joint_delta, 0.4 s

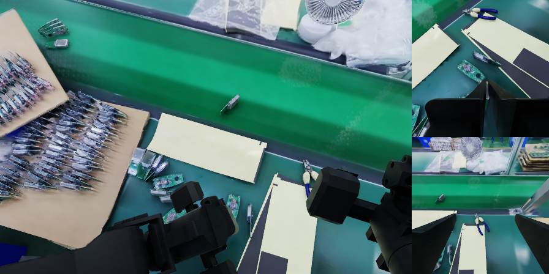R joints 0 70 74 -45 0 0, 350 -251 275, 76 -1 -65, 0 -100 1, 86. L joints -53 93 53 -12 -3 -4, 251 -71 72, 41 -46 -79, -75 -66 0, 3. Camera 181 -60 654, 39 13 -91, 31 -95 0

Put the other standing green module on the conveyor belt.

L509488489499521526522
